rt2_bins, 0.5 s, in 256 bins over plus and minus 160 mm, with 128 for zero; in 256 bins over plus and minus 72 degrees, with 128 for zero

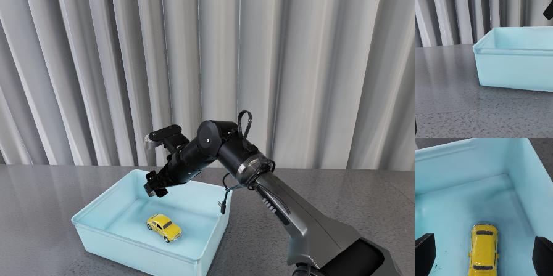R 490 80 160, 44 55 -71, 78 -63 -1, 76. L 177 280 124, 99 -9 -8, -9 -99 -4, 99. Camera 7 -24 477, 92 0 -39, 0 -100 -1

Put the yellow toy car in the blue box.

0 129 128 128 128 128 128 58 128 128 128 128 128 128 0
